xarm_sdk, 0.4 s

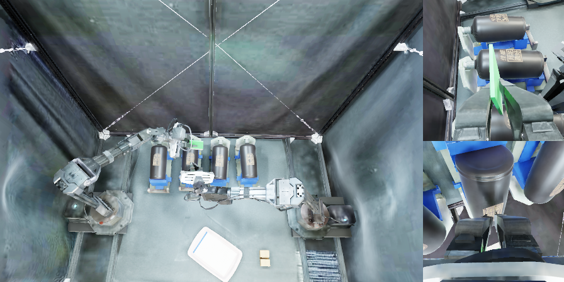R 204 88 151, 76 34 -56, -11 91 41, 0. L 266 73 234, 3 -87 -50, -99 4 -12, 4. Camera -227 -1 1260, 45 0 -89, 2 -100 1
right.set_servo_cartesian([203.5, 88.1, 151.4, 143.9, 46.5, 158.9])
right.set_gripper_position(0)
left.set_servo_cartesian([265.8, 72.7, 234.5, -166.1, -59.1, -104.1])
left.set_gripper_position(50)

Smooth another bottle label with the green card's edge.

right.set_servo_cartesian([186.5, -17.2, 184.9, 186.5, 55.4, 201.7])
left.set_servo_cartesian([228.4, -10.7, 235.7, -165.9, -60.0, -105.0])
left.set_gripper_position(0)
